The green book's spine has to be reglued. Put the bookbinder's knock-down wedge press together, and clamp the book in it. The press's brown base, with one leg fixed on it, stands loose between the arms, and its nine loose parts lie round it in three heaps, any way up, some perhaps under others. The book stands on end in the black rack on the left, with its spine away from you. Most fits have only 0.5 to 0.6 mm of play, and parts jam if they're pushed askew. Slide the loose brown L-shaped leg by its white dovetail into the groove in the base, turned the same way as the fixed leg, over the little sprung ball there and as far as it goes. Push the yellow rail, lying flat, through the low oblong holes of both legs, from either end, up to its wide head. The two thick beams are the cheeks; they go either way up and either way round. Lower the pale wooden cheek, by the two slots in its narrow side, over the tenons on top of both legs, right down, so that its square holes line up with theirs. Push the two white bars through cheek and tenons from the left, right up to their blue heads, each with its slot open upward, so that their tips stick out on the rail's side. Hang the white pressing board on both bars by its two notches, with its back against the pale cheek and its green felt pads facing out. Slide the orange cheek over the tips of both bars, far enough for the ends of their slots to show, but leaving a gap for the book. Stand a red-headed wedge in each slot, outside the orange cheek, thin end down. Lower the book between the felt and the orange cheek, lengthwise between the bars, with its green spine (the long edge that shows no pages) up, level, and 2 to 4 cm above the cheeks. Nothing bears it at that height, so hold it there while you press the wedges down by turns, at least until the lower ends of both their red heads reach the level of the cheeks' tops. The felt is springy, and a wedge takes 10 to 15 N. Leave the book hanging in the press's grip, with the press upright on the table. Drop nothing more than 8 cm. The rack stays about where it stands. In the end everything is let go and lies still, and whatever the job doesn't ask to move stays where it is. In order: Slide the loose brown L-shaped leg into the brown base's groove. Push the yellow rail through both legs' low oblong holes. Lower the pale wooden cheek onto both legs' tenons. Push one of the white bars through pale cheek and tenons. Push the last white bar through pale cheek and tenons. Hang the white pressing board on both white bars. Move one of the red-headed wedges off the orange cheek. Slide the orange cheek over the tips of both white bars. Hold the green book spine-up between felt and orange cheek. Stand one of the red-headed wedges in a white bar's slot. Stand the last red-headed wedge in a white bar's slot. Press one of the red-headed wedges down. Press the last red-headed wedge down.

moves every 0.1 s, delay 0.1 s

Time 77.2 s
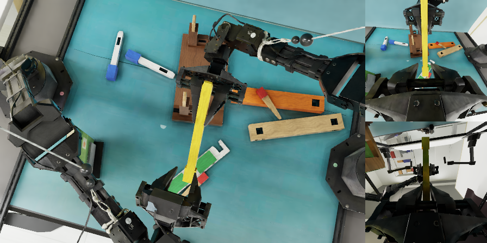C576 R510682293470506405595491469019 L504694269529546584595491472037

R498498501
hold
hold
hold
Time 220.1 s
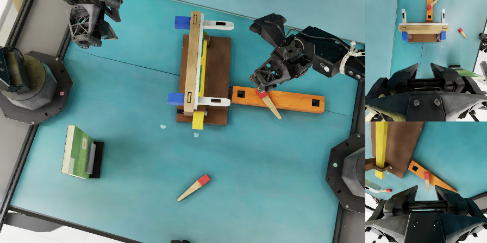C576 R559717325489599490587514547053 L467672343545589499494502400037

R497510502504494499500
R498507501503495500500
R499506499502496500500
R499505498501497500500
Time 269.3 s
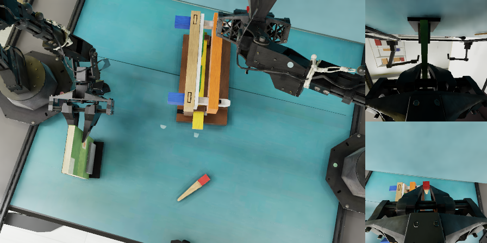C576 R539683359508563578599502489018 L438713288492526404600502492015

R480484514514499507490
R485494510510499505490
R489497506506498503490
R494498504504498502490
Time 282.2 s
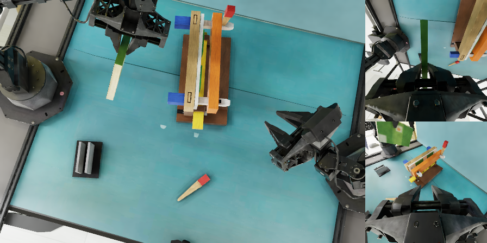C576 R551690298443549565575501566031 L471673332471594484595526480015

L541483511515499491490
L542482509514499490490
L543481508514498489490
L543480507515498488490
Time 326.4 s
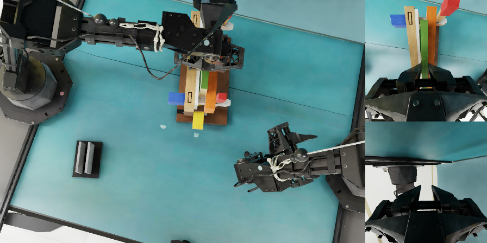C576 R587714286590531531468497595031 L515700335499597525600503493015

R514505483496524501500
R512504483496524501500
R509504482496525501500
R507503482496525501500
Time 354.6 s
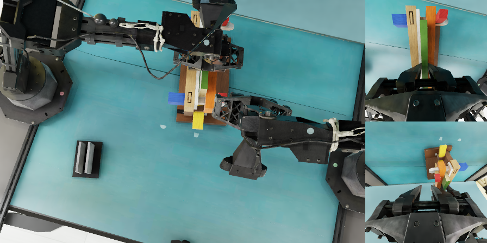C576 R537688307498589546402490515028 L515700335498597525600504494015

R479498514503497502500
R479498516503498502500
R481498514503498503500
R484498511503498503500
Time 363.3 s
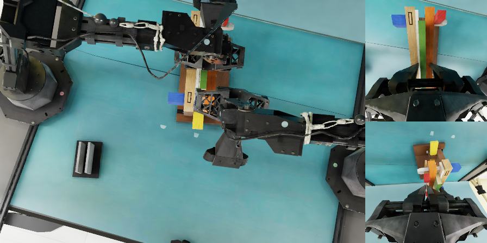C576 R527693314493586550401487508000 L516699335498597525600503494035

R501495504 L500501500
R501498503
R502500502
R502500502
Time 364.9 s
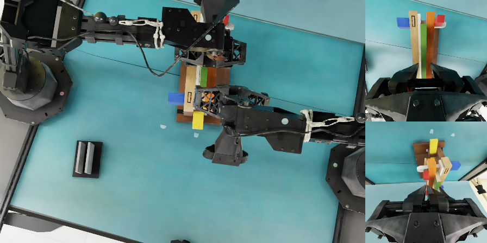C576 R527691315493587550401488508000 L515695335497597525600504496035

L496464486502504497500
L491460484503505495500
L487455484504505494500
L490464486503504494500
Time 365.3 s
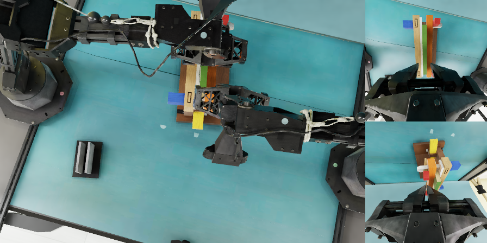C576 R527691315493587550401488508000 L514682331499596527600502494035

R503495499 L485468487504504493500
R505491497 L479469487505505492500
R507486496 L474467483506506491500
R506487496 L479478486505505493500
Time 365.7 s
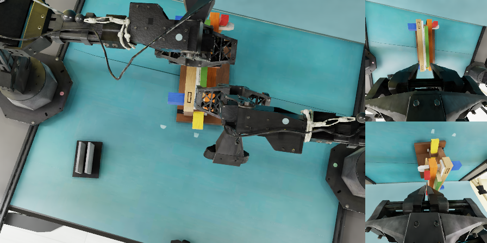C576 R528691315495587550401489509000 L508671327508594532599495489035

R512488494498502501500 L476482488505506492500
R520490493496503501500 L470484490506507491500
R527490491495503500500 L465481489506508489500
R523496494496502499500 L475488490504507493500
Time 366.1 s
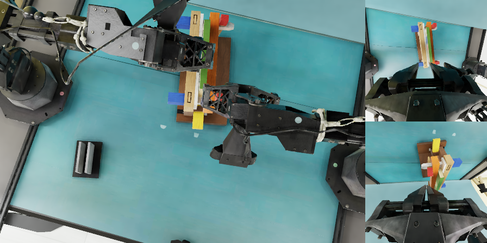C576 R532686313494588547401488511000 L499664323520591536597485482035

R527501498493504499500 L473494492504507493500
R534503500490507499500 L468498495505508491500
R538503503489508498500 L465496493505510489500
R537505503487508499500 L465502495505511489500
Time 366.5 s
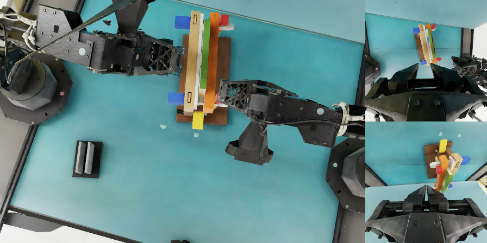C576 R541685313497592540402489518000 L488660321534586538593475474035

R536507501485508500500 L464508497506513488500
R530507501487507501500 L470511498505511491500
R527507501487508502500 L471516498504512491500
R526508500486508503500 L471522500504513490500
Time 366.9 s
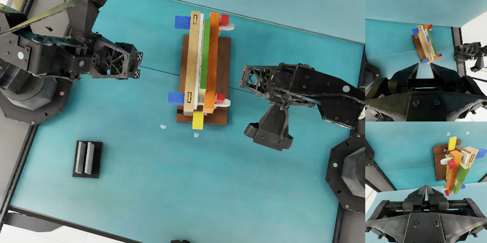C576 R552686315499597526404492528000 L476660321551578536585463461035

R523507500488507502500 L475521499504512491500
R521505501488507504500 L478526498504514492500
R519506499486508505500 L478531499504515492500
R517506500488507505500 L481529499503513493500
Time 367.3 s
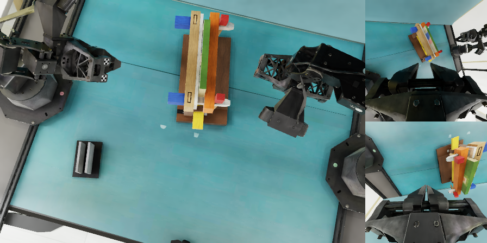C576 R558686316496599514407492536000 L467665322563571531575454451035

R517504501487508507500 L490521498503508497500
R517503500486509510500 L498513496503504500500
R517500502485511513500 L502508497504502501500
R516498504486511514500 L502508497504502502500
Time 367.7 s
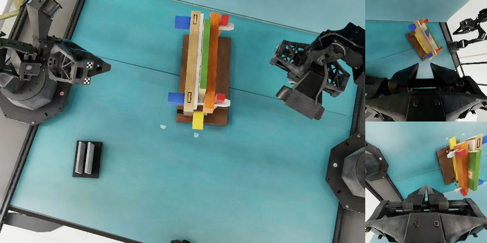C576 R565686318485599499413488547000 L461670322571566524566449445035

R512497506487511515500 L502507496503502502500
R509495506489511517500 L502507497503502502500
R507492508491511518500 L502506497503502502500
R505491510492511519500 L502504498
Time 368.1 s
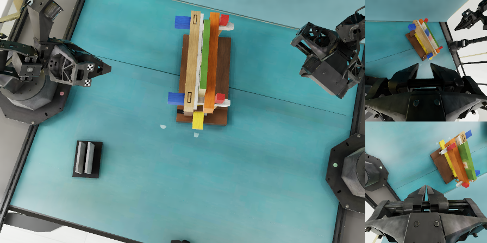C576 R569684321469595490422480559000 L461671322571566524566450444035

R503488514494511519500 L501502499
R501486518496511520500
R497486522497511519500
R495487523498510517500
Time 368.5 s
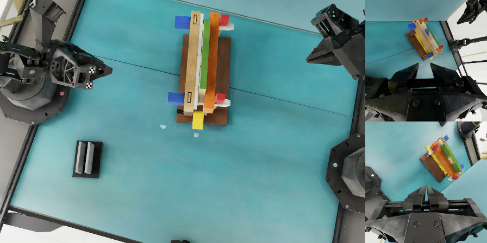C576 R571678328445583492438465570000 L462672321571566525565452442035

R494491519498508513500
R490493516498505509500
R488495514499503507500
R487496512499502505500
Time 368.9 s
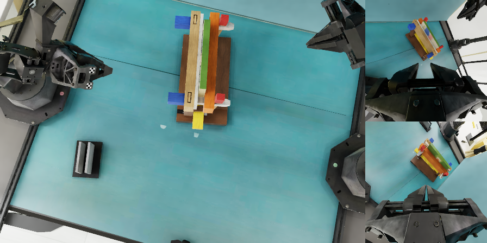C576 R570675335434575497449457575000 L462672321571566525565452442035

R488498509499502504500
R488498507499501503500
R489498506498501503500
R488498505498501503500
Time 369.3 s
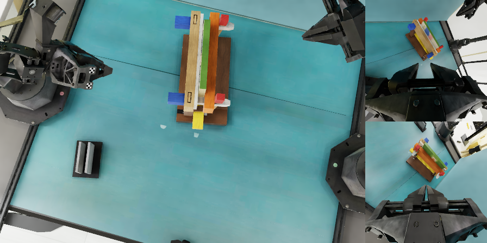C576 R568674339431573500452455575000 L462672321571566525565452442035

R488498505498501503500
R488498503498501503500
R491499502498501503500
R493500499
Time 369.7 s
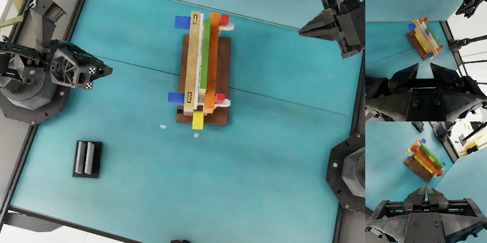C576 R566673341430572501454454576000 L462672321571566525565452442035

R494500499
R494501498
R494501498
R494501498
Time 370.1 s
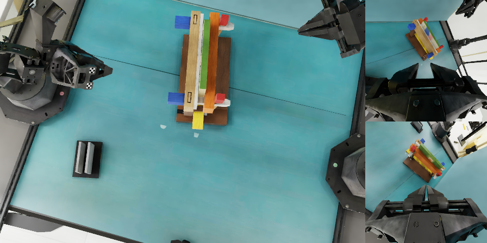C576 R566673341430571501454454576000 L462672321571566525565452442035

R496501498
R498501498
hold
hold
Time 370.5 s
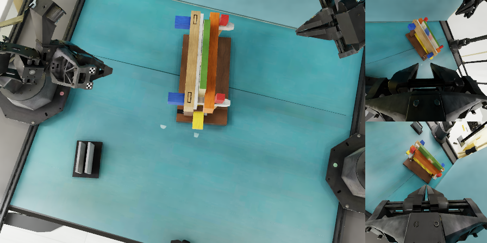C576 R564673341429570500455454577000 L462672321571566525565452442035

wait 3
R500501500500500500540
R499501500500500500540
R500501500500500500540
R500500499500499500530
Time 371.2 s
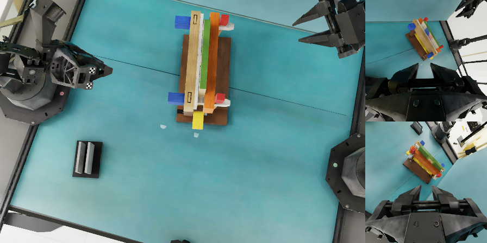C576 R564673340429570500455454577036 L462672321571566525565452442035

R500501500500500500517
R500500500500500500506
hold
hold
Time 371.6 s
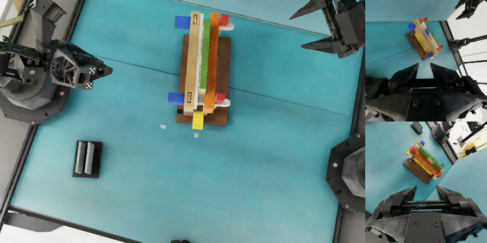C576 R564673340429570500455454577059 L462672321571566525565452442035

hold
hold
hold
hold
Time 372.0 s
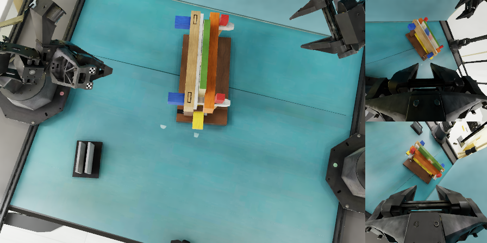C576 R564673340429570500455454577059 L462672321571566525565452442035

hold
hold
hold
hold
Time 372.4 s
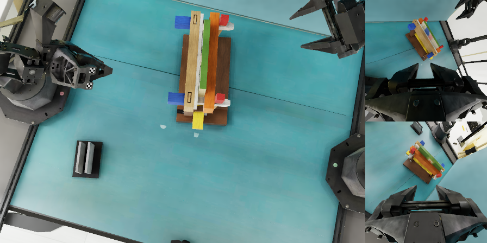C576 R564673340429570500455454577059 L462672321571566525565452442035

hold
hold
hold
hold
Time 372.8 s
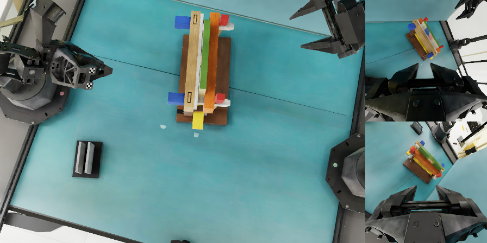C576 R564673340429570500455454577059 L462672321571566525565452442035

done
